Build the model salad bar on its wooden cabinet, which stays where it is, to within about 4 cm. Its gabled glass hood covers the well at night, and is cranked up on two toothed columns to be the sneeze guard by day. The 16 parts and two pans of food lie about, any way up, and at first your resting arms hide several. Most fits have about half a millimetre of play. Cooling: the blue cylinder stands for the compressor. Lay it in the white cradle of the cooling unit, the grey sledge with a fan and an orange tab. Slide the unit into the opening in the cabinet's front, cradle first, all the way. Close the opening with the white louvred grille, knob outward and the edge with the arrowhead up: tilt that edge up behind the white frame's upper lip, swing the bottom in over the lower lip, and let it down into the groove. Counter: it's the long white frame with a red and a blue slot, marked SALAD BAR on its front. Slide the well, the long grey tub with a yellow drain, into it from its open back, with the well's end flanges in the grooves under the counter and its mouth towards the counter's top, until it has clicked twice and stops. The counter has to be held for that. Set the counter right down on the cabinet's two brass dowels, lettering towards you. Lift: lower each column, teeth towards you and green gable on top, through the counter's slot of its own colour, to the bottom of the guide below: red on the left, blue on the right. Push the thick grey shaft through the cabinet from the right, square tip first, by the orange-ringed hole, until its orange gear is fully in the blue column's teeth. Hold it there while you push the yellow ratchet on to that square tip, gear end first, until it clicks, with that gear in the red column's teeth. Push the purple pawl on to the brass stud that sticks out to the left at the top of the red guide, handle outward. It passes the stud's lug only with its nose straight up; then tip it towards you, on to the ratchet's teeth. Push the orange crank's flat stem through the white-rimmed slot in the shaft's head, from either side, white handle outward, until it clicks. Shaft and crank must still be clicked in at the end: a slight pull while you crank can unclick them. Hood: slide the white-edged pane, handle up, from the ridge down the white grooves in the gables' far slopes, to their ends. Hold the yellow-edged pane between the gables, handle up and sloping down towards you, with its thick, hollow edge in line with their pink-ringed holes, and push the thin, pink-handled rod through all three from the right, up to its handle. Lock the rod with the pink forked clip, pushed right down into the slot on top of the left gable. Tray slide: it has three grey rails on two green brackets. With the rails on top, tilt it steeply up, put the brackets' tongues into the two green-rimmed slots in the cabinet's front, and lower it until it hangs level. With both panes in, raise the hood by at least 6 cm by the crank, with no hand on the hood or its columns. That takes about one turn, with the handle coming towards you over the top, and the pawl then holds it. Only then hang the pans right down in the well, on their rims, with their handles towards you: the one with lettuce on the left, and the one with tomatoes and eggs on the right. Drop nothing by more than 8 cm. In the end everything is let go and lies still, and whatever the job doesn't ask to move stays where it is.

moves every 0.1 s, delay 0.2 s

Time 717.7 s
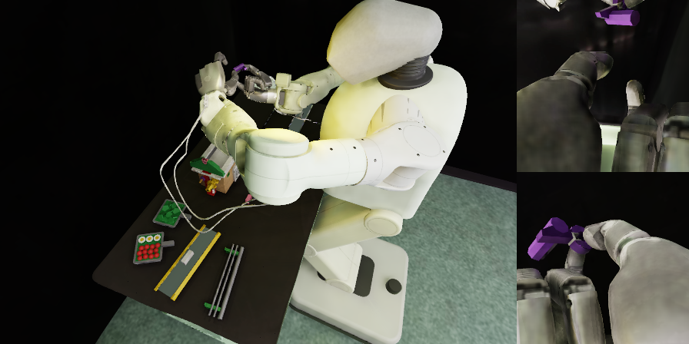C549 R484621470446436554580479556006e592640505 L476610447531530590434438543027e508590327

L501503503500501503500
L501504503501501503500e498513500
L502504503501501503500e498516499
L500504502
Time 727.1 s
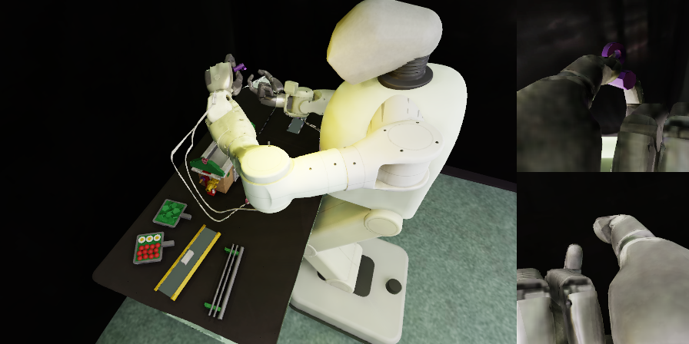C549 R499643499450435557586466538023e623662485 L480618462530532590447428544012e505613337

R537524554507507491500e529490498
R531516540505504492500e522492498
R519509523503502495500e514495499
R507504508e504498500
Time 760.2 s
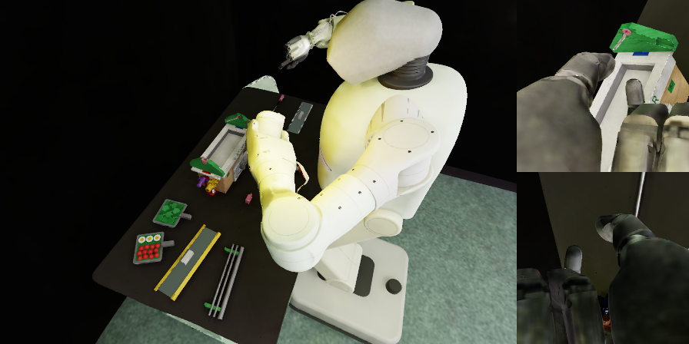C549 R531667556454586523583533544027e630601517 L492655427483509598510599493022e517616306

L502502500e500501500
L504507500500500496500e500501501
L508513501499499492500e498501503
L512518502498499488500e497502505
L516523502497499485500e497503506
L520528501496498482500e496504507
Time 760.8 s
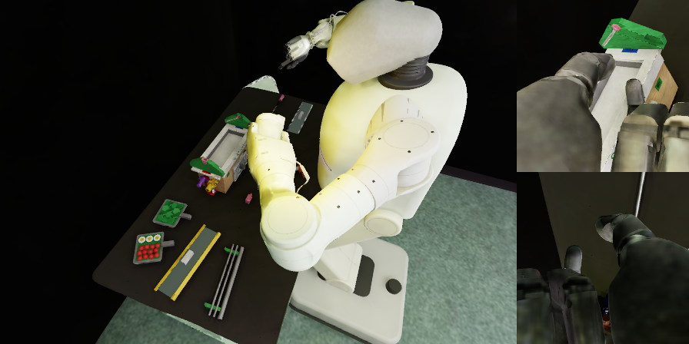C549 R531667556454586523583533544027e630601517 L494659427483511598518598492022e516616307

L522531500496497480500e496504508
L525532500495497478500e496504509
L528533499494497477500e496505510
L531533498494496476500e496505511
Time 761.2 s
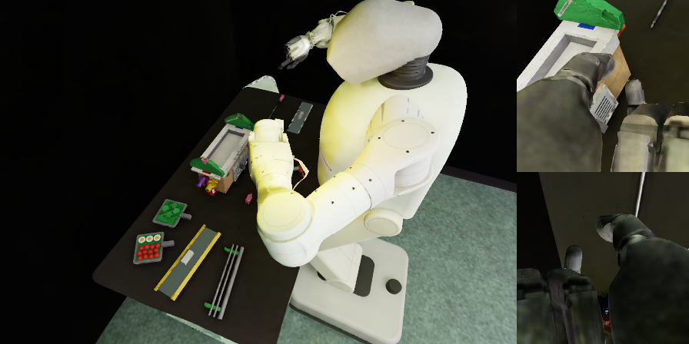C549 R531667556454586523583533544027e630601517 L503671428485521596546588488022e515618310

L532532497493495475500e496505511
L532531496492494475500e496505512
L532529495491494476500e496506512
L531526495491493477500e496506512
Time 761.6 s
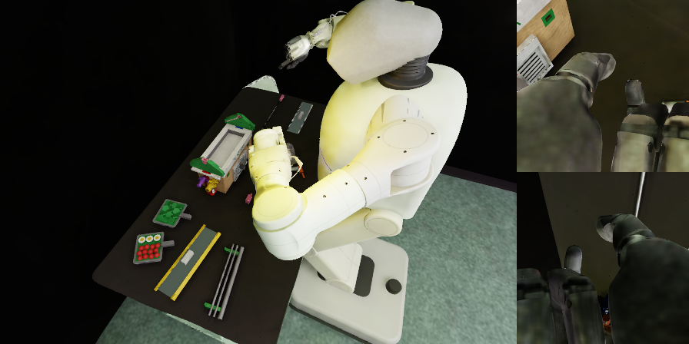C549 R531667556454586523583533544027e630601517 L517685427489536593576563485022e513620315

L530525494490493477500e497505512
L528523493490493478500e497505512
L526520493490493480500e497504511
L523518494491493482500e498504510
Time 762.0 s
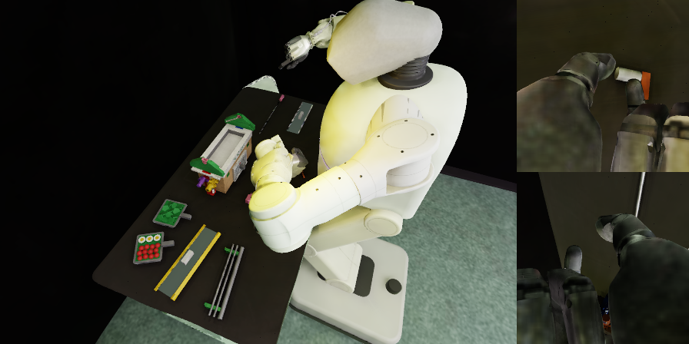C549 R531667556454586523583533544027e630601517 L530696424495552586594530487022e511622320

L521515494492494484500e498504509
L518513495492494486500e499504508
L514511496493495489500e499503507
L511509496494496491500e499502506
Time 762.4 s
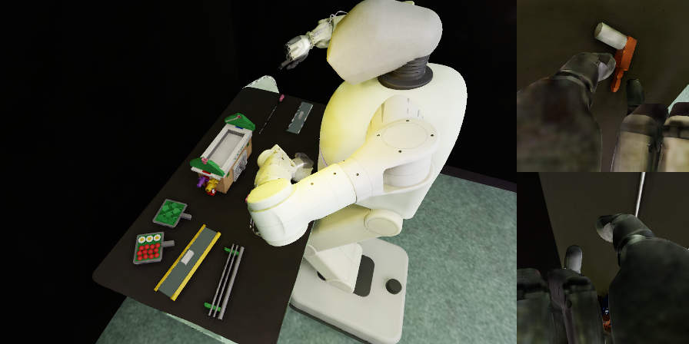C549 R531667556454586523583533544027e630601517 L540703422502563578600503495022e510624324

L508506497496497494500e499501504
L505503498498499497500e500501502
L502501499e500501501
hold
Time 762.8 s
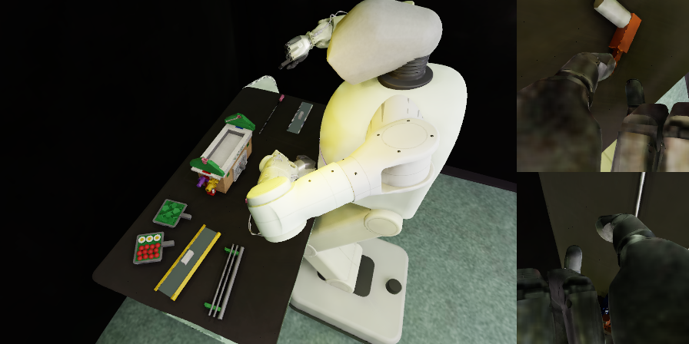C549 R531667556454586523583533544027e630601517 L544706420506568573600491500022e510625326

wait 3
L500503504499499500506
L500506507499498499506
L501506508
L501505508e496496514
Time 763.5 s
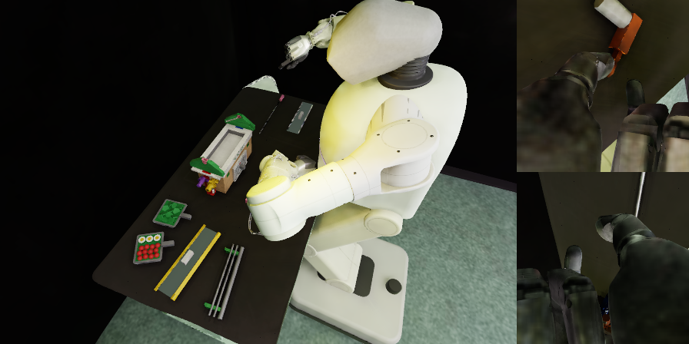C549 R531667556454586523583533544027e630601517 L544707421506569572600490502026e510625328

L501504507e495494514
L500504506500499501500
L500503504
L500503503
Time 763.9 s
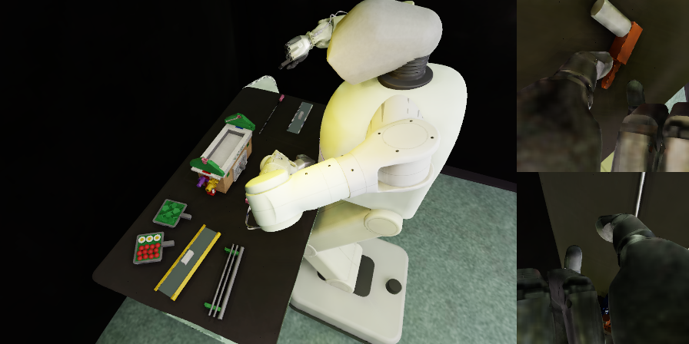C549 R531667556454586523583533544027e630601517 L545709424505569572599490503027e509625332

L500503504
L500503504e497496510
L500503504e497495510
L500502504
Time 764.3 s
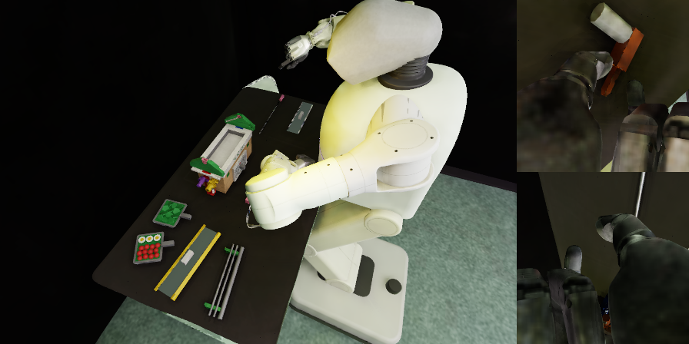C549 R531667556454586523583533544027e630601517 L545711425504569572599490503027e508626334

L500502503
L500502503
L500502503
L500502503
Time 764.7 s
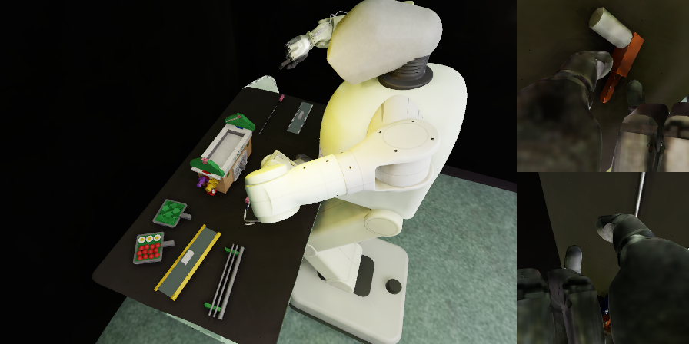C549 R531667556454586523583533544027e630601517 L545712427504569572599490503027e508625337

L500501502e498496506
L500501502e498496507
L499502503
L500502503
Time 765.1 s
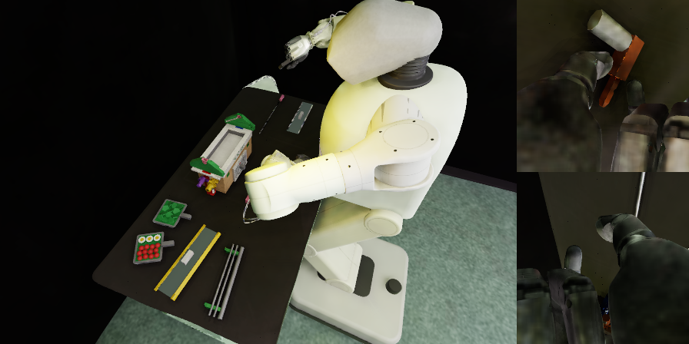C549 R531667556454586523583533544027e630601517 L545713428504569572599490503027e508625339

L501502501500500500488
L501503500500500500488
L501503500500500500495
L501501500501500500485
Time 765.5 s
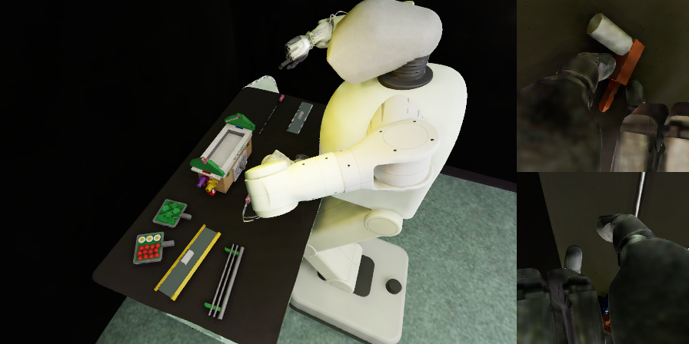C549 R531667556454586523583533544027e630601517 L545714428504569572599490503019e508625340

L501500500501500500484
L500500500500500500490
L500500500500500500490
L500500500500500500490
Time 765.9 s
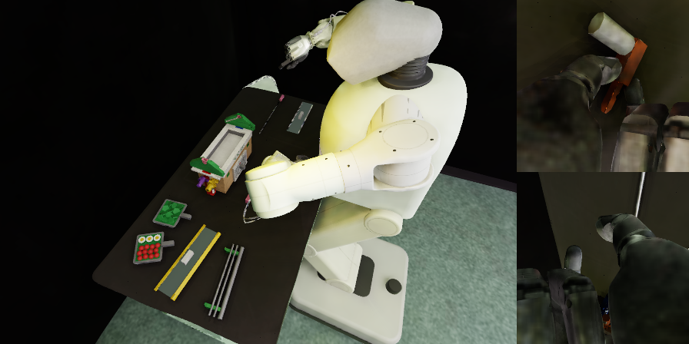C549 R531667556454586523583533544027e630601517 L545714428505569573599490503012e508625340

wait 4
L499496500
L499493500
L499484500
L500476500
L499485500
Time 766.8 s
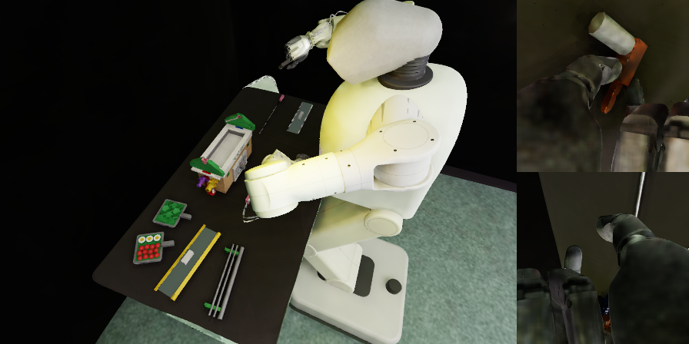C549 R531667556454586523583533544027e630601517 L545712428505569573599490503012e507624340

L499496500
hold
hold
hold
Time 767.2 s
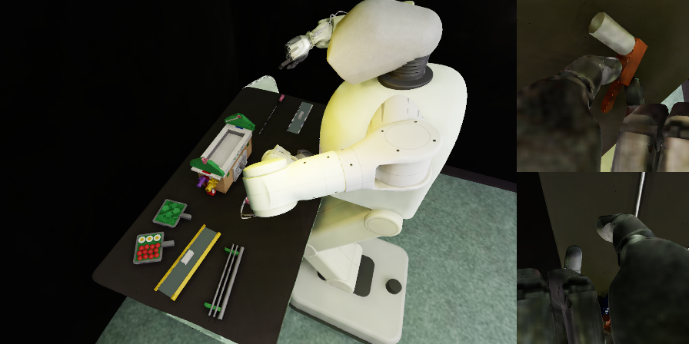C549 R531667556454586523583533544027e630601517 L545707428505569573599490503012e506620338

L497500500e500499500
L492499501501501504490e499495501
L486497502503503510490e498490501
L480494504505505514490e497486502
L473492505506507517490e497482503
L468488507507508520490e496478503
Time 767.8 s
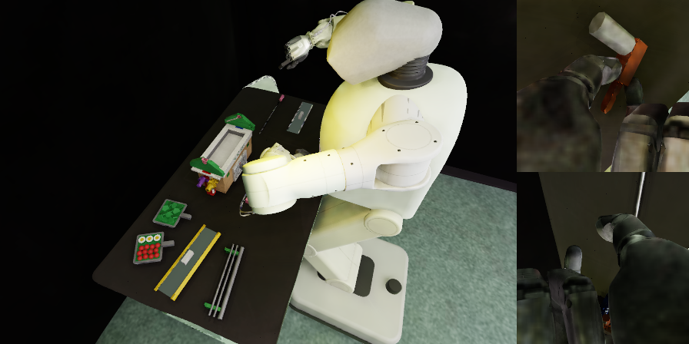C549 R531667556454586523583533544027e630601517 L541706429500567575600500500012e506617338

L463483508508510523490e497475503
L460479509509512526490e498472503
L459474510509513528491e499469503
L460469511510514528491e501467503
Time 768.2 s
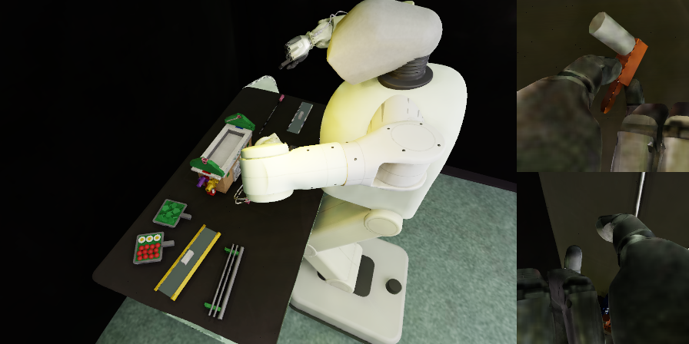C549 R531667556454586523583533544027e630601517 L526700432491556582594533488012e505608340

L461464512510516529491e502465502
L464460511509517530491e505464501
L467457510509518530491e507464500
L471455508508520529491e509464500
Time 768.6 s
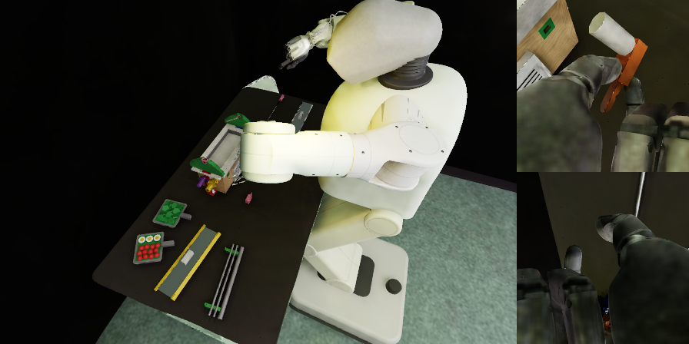C549 R531667556454586523583533544027e630601517 L509686436490539592566571477012e505594340

L476455506506520528491e511465499
L480457505504520527491e512467499
L485459503503520526491e514469498
L488462500501519524491e515470497
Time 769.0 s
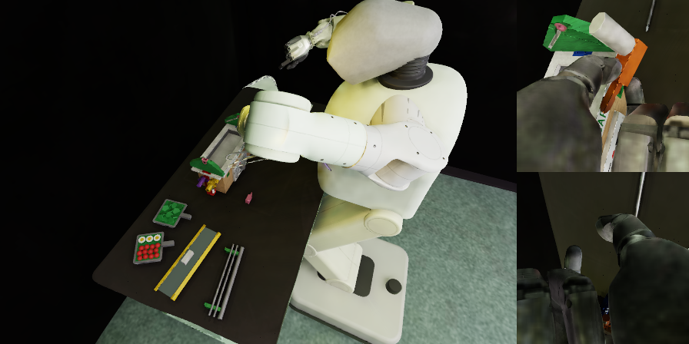C549 R531667556454586523583533544027e630601517 L497667439504527596522594473012e509578340

L490465498500517522491e515473497
L493470497499516520491e515476497
L495474496498514518491e514480497
L496479496498511515491e512483497
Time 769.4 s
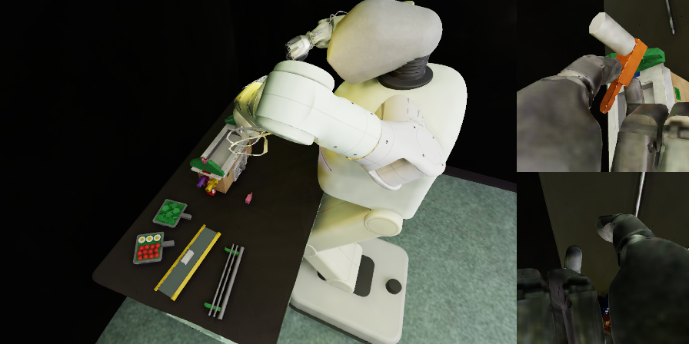C549 R531667556454586523583533544027e630601517 L492652439520530593480594474012e515567339

L497484496498509512491e510487498
L498489496498507508491e508491498
L499493498499504505491e504495499
L500497500e502498500
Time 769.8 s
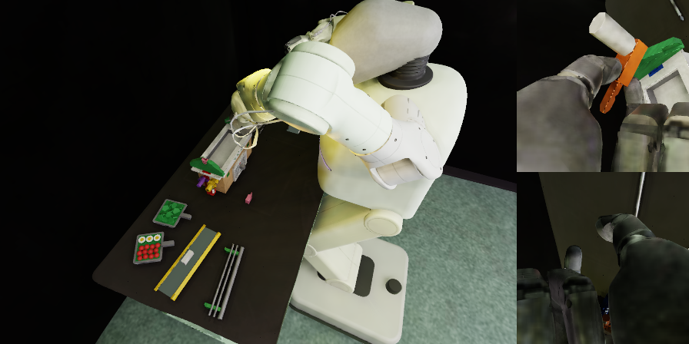C549 R531667556454586523583533544027e630601517 L490643437528538588457587476012e520560338

L500500500
hold
hold
hold
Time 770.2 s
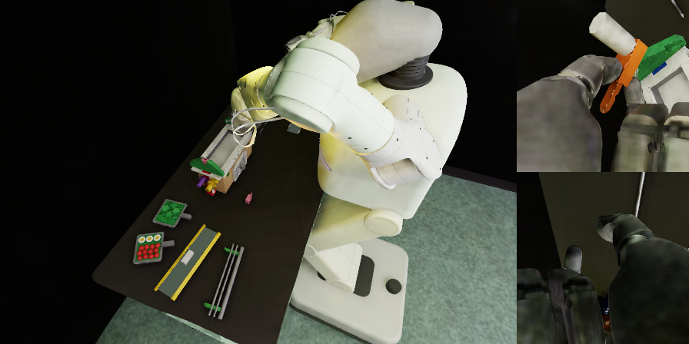C549 R531667556454586523583533544027e630601517 L490642437529539587454586477012e521559338

R499500500e499499500
R498498499499501501500e499499500
R496496497497502502500e500500500
R493493496495502504500e499499500
R491492495494502505500e498499500
R490491493493503505500e499499500
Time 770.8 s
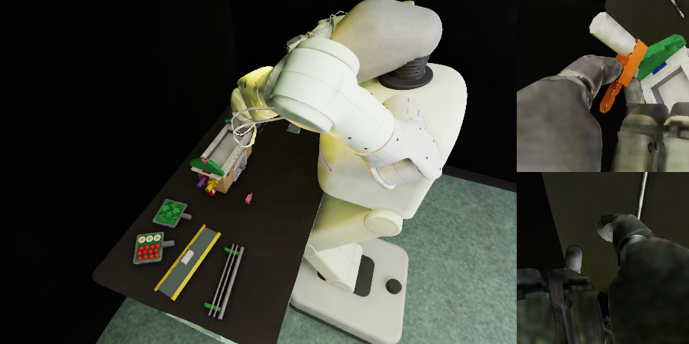C549 R530666555452585521583536542027e630601517 L490642437529539587454586477012e521559338

R488489492492504506500e499499500
R486485492490505507500e499499500
R486484492489505507500e498498500
R485483492488506507500e498498500
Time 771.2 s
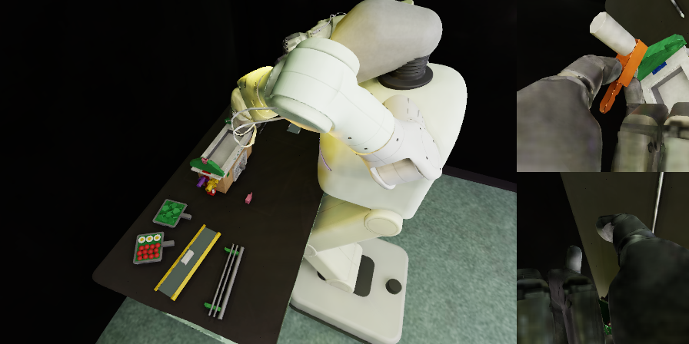C549 R525661552446583514581548532027e630600517 L490642437529539587454586477012e521559338

R484481491486506508500e498498500
R484481491485506509500e497499501
R484480492485507509500e498499501
R484479494483508508500e498498500
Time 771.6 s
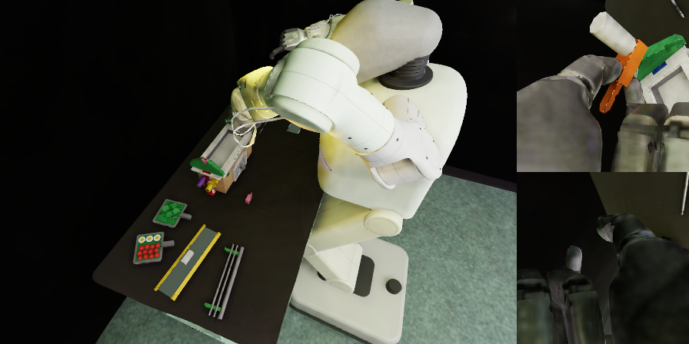C549 R519653548437578503577562514027e629600517 L490642437529539587454586477012e521559338

R484478495482508508500e497498501
R485480495481508508500e497498501
R486480497480508508500e497498501
R487481498479509508500e496498501
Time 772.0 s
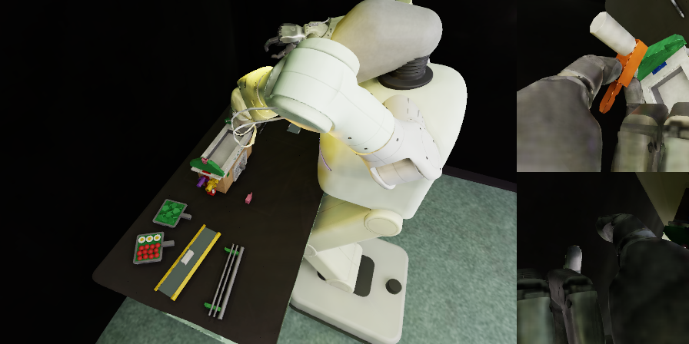C549 R512644545427568491568572487027e628599517 L490642437529539587454586477012e521559338

R487483499478509507500e497499501
R488484500477509507500e496499501
R490488501476509506500e496499501
R490489502476508505500e496499501
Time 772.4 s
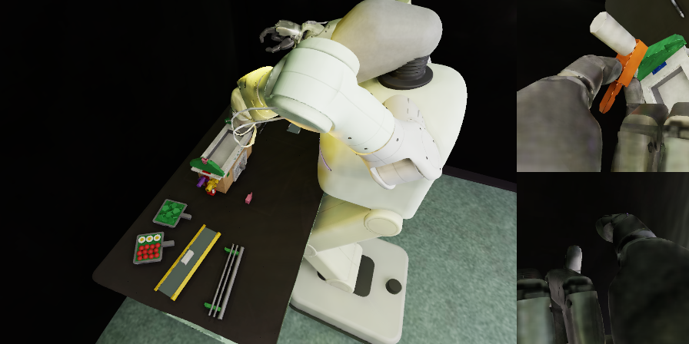C549 R506636544418554482556570455027e626599518 L490642437529539587454586477012e521559338

R490492502475508504500e495499501
R491495501474509504500e496499501
R492498501474508503500e496499501
R493502501473508502500e495499501
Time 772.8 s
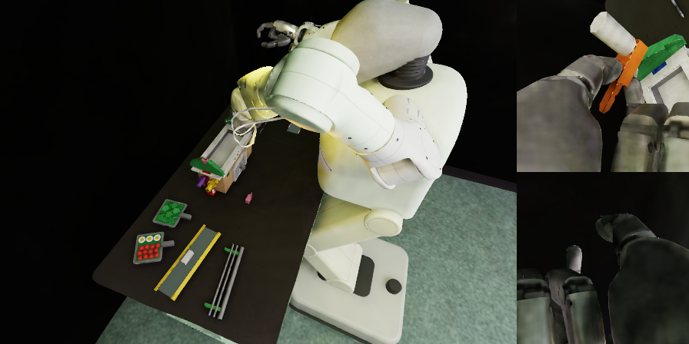C549 R502631545411539475543550425028e624598518 L490642437529539587454586477012e521559338

R493505500473508502500e495500501
R494507498473507501500e495500501
R495511496473506500500e496500501
R495512495473506500500e495500501
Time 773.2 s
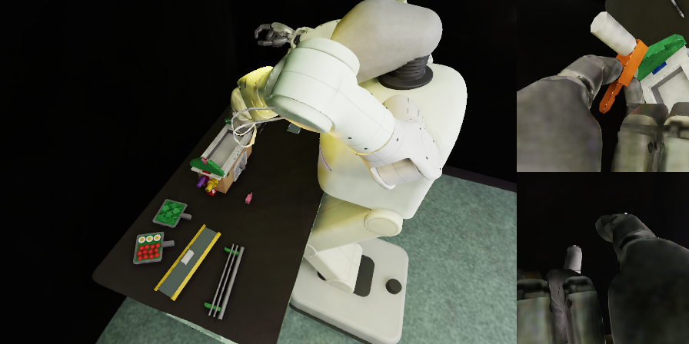C549 R499632545407525474531516406028e622598518 L490642437529539587454586477012e521559338

R495515493473506499500e495500501
R495516490473505498500e495501501
R496517488474505498500e496501501
R497518486474504498500e496501501
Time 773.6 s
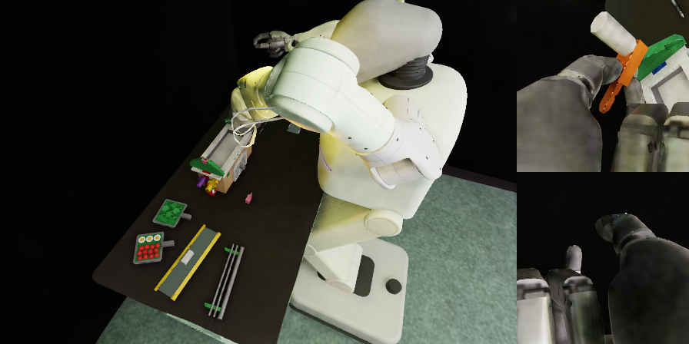C549 R496637542404515474522476405028e621598519 L490642437529539587454586477011e521559338

R497518484474504497500e496501501
R497518482475504497500e495501500
R498518481477503497500e495501500
R498517480477502497500e496501500
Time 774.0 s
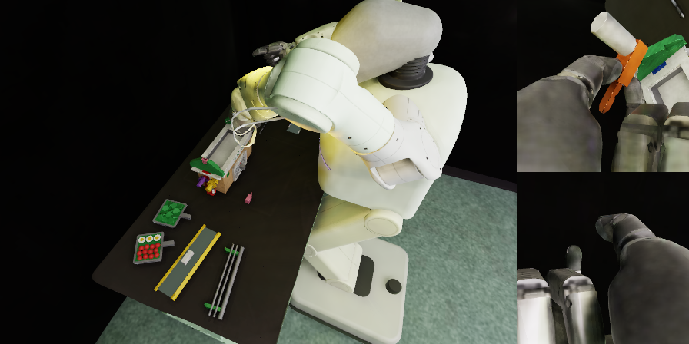C549 R495644536403508477514441421028e619599519 L490642437529539587454586477011e521559338

R499515479478502497500e496501500
R499514478479502497500e497501500
R499513478480502497500e496502500
R500512479481501496500e497501500
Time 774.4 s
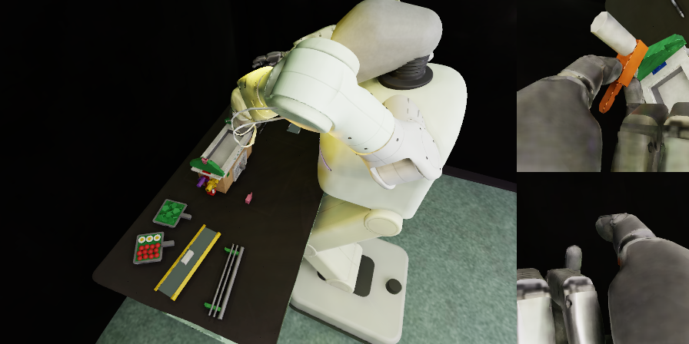C549 R495650528402505478508417445028e617599519 L490642437529539587454586477011e521559338

R500510479483501497500e497501500
R500508480484501498500e497501500
R500508482486501497500e497501500
R500506484488501497500e497501500
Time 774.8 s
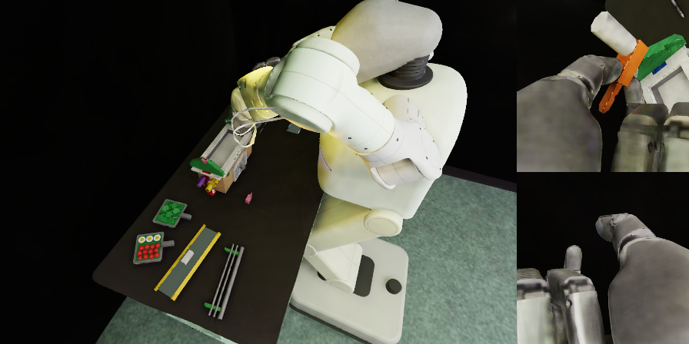C549 R494655519402504480503405470028e616599519 L490642437529539587454586477011e521559338

R500505486489501498500e498501500
R500504488491500499500e498501500
R500503490493500499500e499501500
R500502493495500499500e499501500
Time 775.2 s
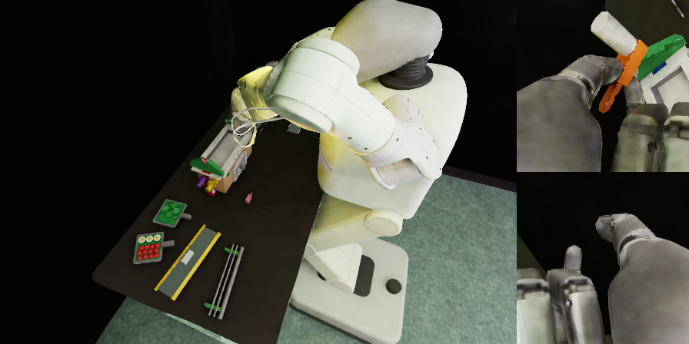C549 R495657513402503481499401487028e615600519 L490642437529539587454586477011e521559338

R501502496e499500500
R500501498e500500500
hold
hold
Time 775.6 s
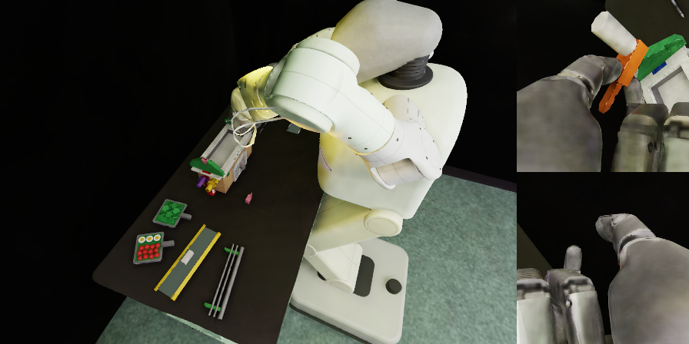C549 R495658510402503480498400493028e615600519 L490642437529539587454586477011e521559338

hold
hold
R500501498499500499500e500500500
R501502494495501498500e499500500
R501503488491501497500e499500500
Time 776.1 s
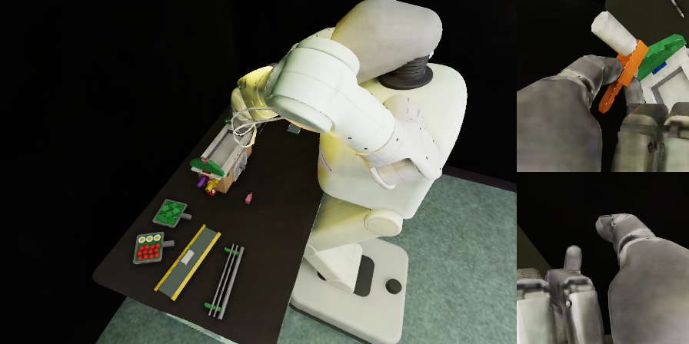C549 R495658510402503480498400493028e615600519 L490642437529539587454586477011e521559338

R501504481487501497500e498501500
R502505475483501495500e497501500
R503504470480501494500e497501500
R504503465477501493500e496502500
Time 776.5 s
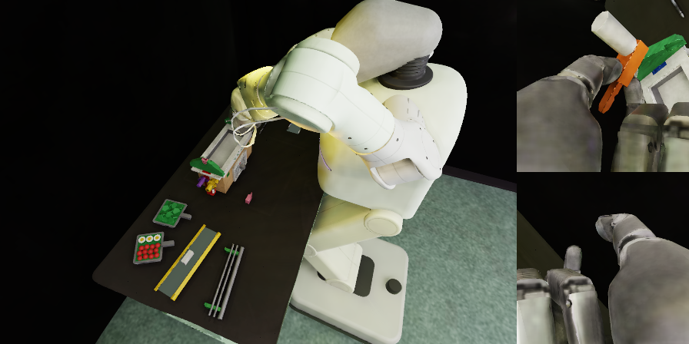C549 R495659504402505481493401510028e614600519 L490642437529539587454586477011e521559338

R505502460475501492500e496502500
R506499457474500492500e495502500
R507496454473499491500e495502500
R508492453472499490500e495502500
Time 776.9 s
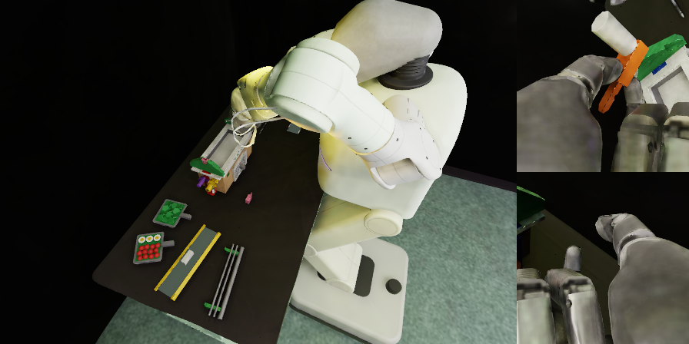C549 R497660488402509481483412544028e612601519 L490642437529539587454586477011e521559338

R508489453471499490500e495503500
R509486455472499491500e496503500
R510484457473499491500e496502500
R509481460474499491500e496502500
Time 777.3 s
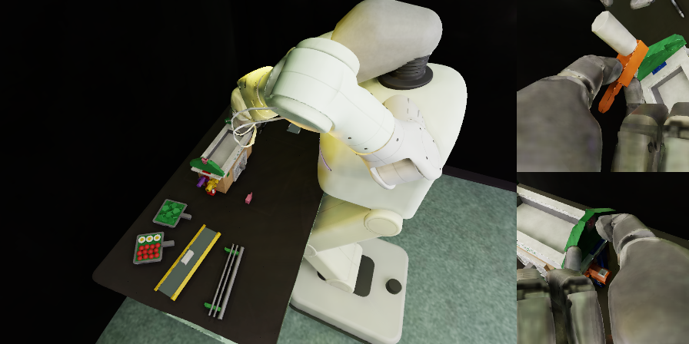C549 R500656469404513475472441576028e610602519 L490642437529539587454586477011e521559338

R508480465476498491500e496503500
R508481470478498492500e496503500
R507483475482499494500e497502500
R505485481486499495500e498502500
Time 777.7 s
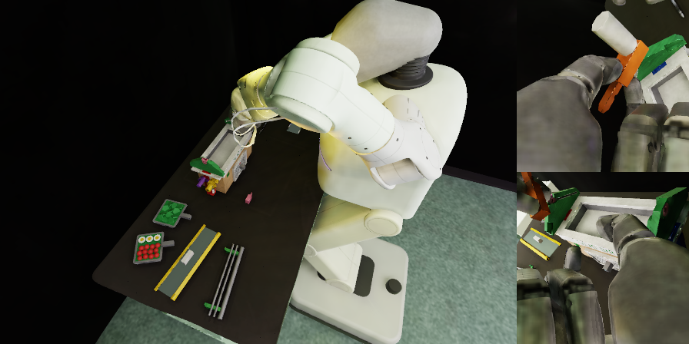C549 R504648453407515467465478591028e609603519 L490642437529539587454586477011e521559338

R503488487489499496500e498501500
R502494492493499497500e499500500
R501498497e499500500
hold
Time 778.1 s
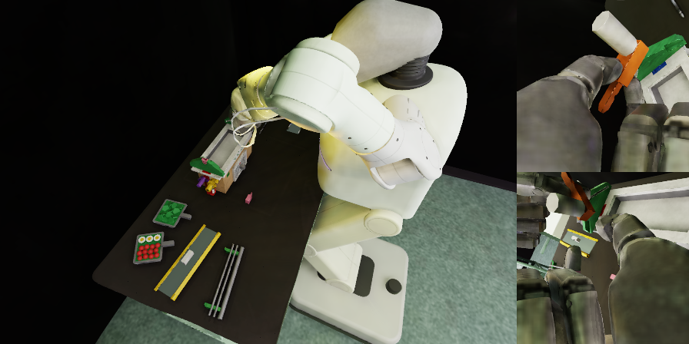C549 R506643446408515463463499593028e608604519 L490642437529539587454586477011e521559338

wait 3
R495500498500500502500
R491501496
R491501495499500502500
R492501496499500503500
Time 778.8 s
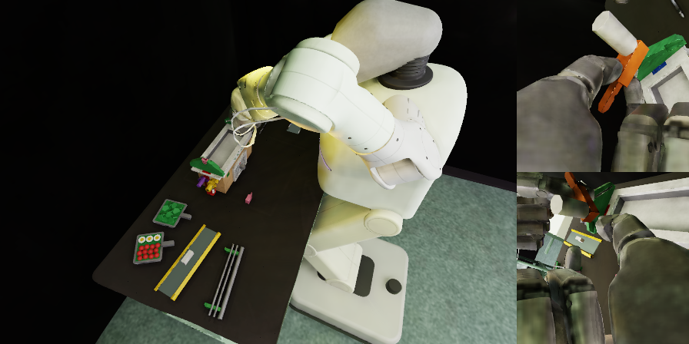C549 R505642445408514463462500593028e606604519 L490642437529539587454586477011e521559338

R492501497
R493501497499500502500
R494501497
R495501498e497508499
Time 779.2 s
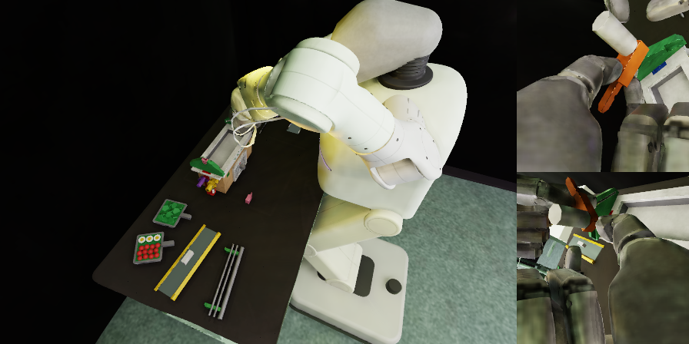C549 R501643443408511462462499593028e603605519 L490642437529539587454586477011e521559338

R495500498e498509499
R496502498
R496501498
R496500498
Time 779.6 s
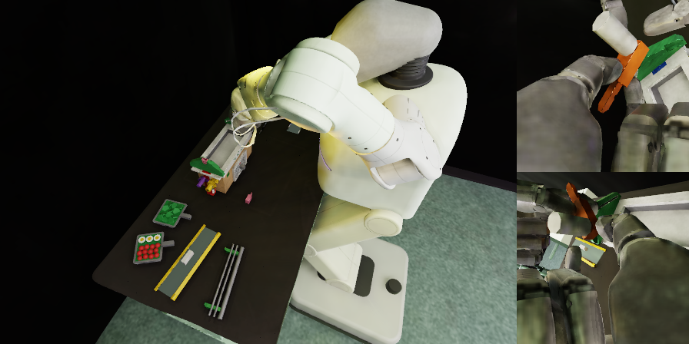C549 R499643442408509462462500593028e601607518 L490642437529539587454586477011e521559338

R496500498
R497500498
R497500499
R496500499e499507499
